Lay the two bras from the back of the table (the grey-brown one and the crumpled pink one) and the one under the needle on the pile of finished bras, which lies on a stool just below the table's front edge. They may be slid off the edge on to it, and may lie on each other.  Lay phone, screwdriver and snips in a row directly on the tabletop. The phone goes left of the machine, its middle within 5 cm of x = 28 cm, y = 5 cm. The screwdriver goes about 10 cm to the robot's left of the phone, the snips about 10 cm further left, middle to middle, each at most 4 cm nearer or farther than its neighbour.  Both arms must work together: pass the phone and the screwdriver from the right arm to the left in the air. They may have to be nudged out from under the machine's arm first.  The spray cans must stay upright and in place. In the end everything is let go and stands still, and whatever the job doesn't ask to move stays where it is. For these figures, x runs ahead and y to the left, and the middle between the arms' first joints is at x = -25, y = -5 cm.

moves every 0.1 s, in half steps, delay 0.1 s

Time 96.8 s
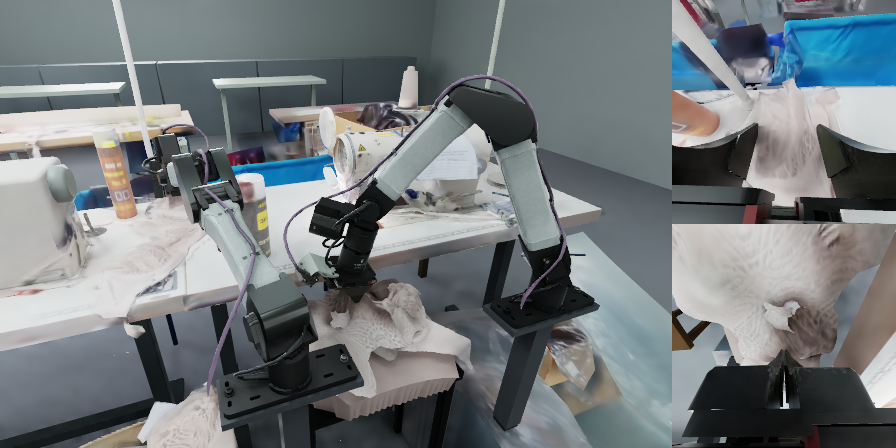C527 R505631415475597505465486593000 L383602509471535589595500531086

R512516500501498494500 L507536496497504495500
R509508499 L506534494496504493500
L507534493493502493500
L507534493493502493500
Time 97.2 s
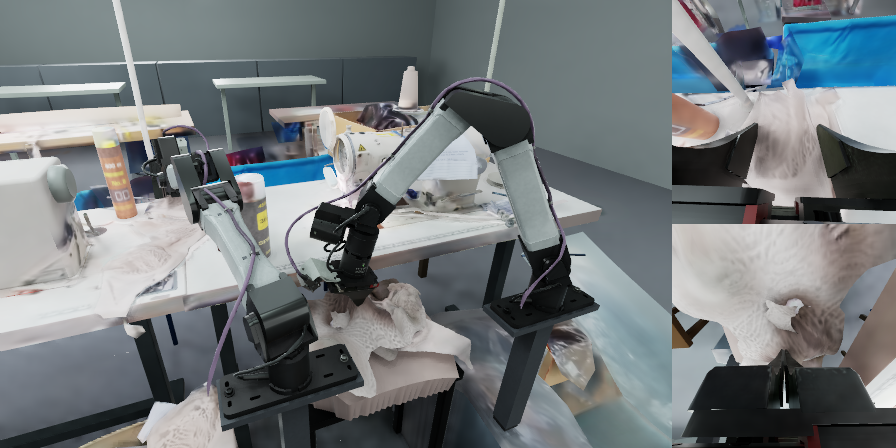C527 R507633415478597505464487592000 L383602510472532590596500529086

L507534493491500494500
L507532493491500494500
L507532493491500494500
R500504500 L507530493491500494500
R500508500 L507530493491500494500
R500514500 L507530493491500494500
R500518500 L507530493491500494500
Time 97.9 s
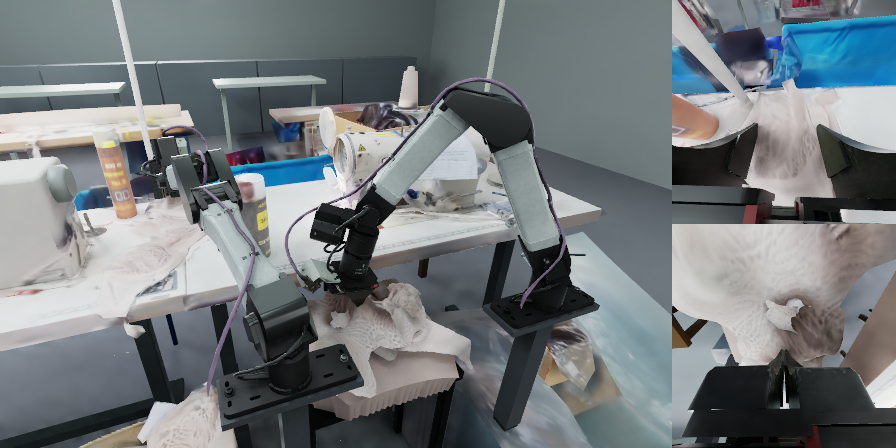C527 R507633415478597505464487592000 L383602510472532591596500529086

R500516500 L507530493491500494500
R497516499 L507530493491500494500
R496516500 L507530493491500494500
R496516500 L507530493491500494500
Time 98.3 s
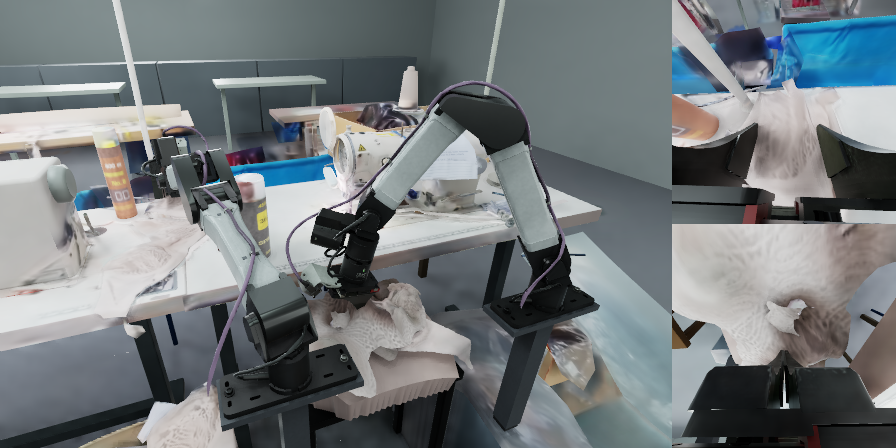C527 R507636415478597505463487592000 L383602510472532591596501529086

R497516499 L507530493491500494500
R497518499 L507530493491500494500
R497516499 L507530493493500493500
R497518499 L507530493491500494500
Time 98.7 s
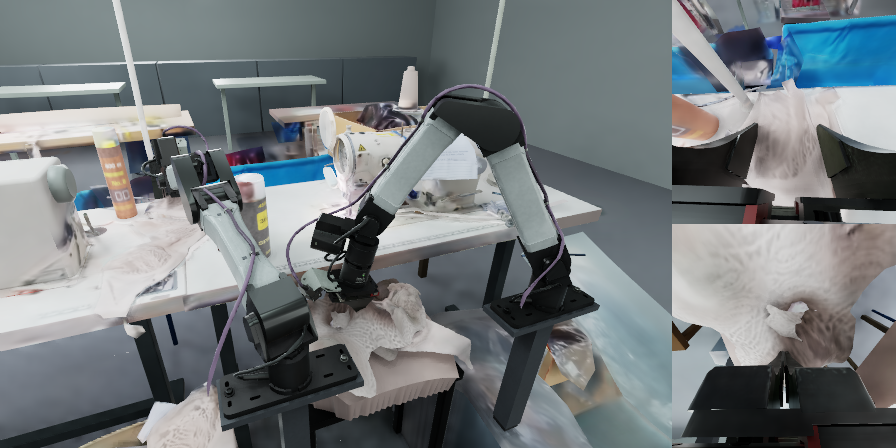C527 R507639415478597505463487592000 L383602510472532591596501529086

R497518499 L507530493491500494500
R498520501 L507530493491500494500
R498522501 L507530493491500494500
R498524501 L507530493491500494500
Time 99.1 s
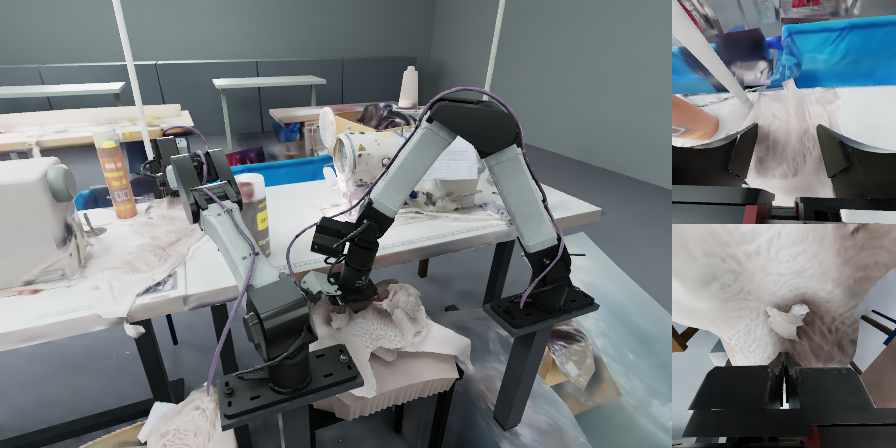C527 R507640415478597506463486592000 L383602510472532591596501529086

R497526499 L507530493491500494500
R497530499 L507530493491500494500
R497532499 L507530493491500494500
R498530501 L507530493493500493500
